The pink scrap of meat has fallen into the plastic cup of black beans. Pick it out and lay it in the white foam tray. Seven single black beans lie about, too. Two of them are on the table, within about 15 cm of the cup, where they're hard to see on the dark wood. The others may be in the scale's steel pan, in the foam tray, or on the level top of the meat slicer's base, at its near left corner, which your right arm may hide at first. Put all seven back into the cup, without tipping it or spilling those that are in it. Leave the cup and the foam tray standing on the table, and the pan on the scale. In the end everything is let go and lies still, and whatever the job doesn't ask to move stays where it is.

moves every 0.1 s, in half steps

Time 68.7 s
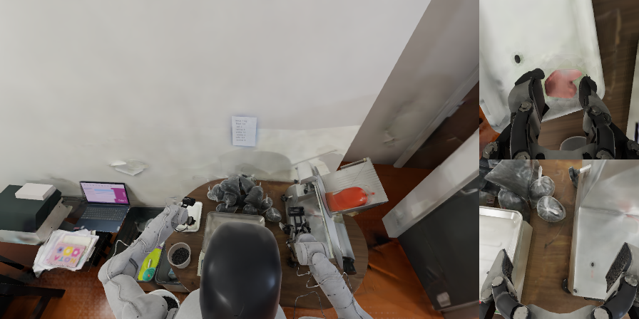C547 R568738370496559581600498506121e611739265 L432792397511594533597498475040e389722307

L500520500
L500518498
L498512498
L498508498
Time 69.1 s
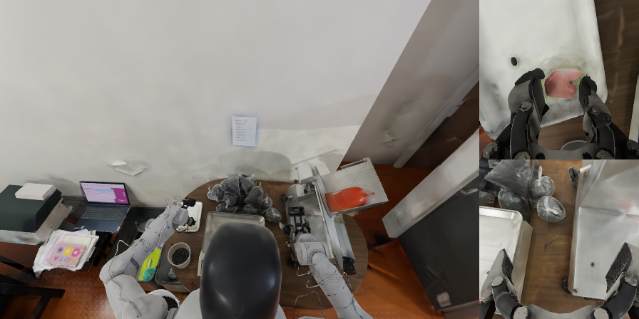C547 R568738370496559581600498506121e611739265 L432794397511594533597498475040e389723307

L498506498500500500514
L500504498500500500511
L500504498498500500509
hold
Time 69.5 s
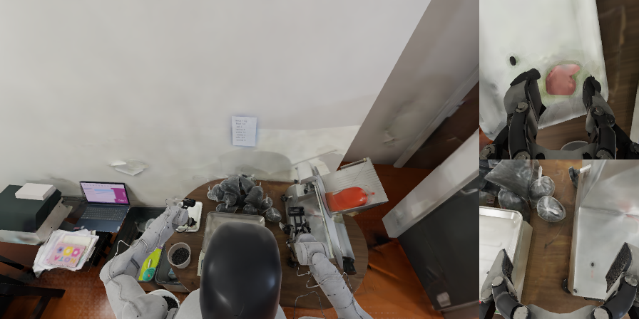C547 R568738370496559581600498506121e611739265 L432795397511594532597498475049e389723307

hold
hold
hold
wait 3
L491476505498500502470
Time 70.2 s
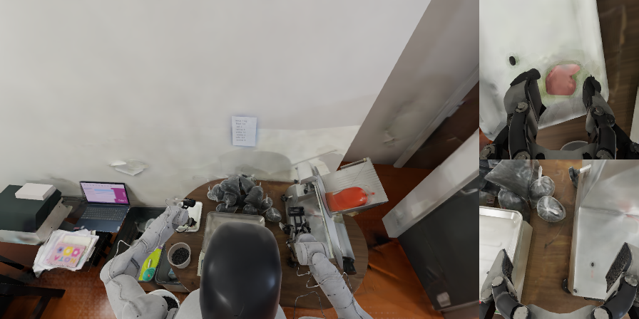C547 R568738370496559581600498506121e611739265 L432794396510594532597498475044e390723307

L483454508496500502470
L470456519494500501480
L464474522492500501495
L462486518494498503500
